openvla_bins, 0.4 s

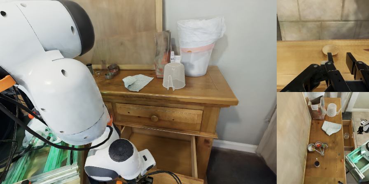R 9 416 616, 17 73 67, -95 -7 31, 29. Camera 355, -10 -88 -47

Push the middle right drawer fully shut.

133 158 148 141 128 124 52
